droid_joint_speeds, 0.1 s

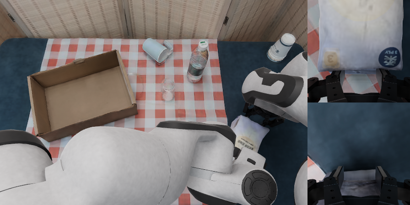R joints -3 23 -13 -126 13 138 -39, 491 -381 59, -15 11 -98, -53 -85 -1, 47. L joints -21 31 -38 -125 54 152 -115, 290 -256 68, 16 -11 -98, -51 -86 1, 47. Camera 209 -22 852, 41 2 -91, 1 -100 -1

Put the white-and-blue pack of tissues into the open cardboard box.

[0.00, -0.31, -0.02, 0.01, -0.15, -0.32, 0.08, 0.46, 0.23, -0.30, -0.30, -0.06, -0.42, -0.17, 0.32, 0.45]
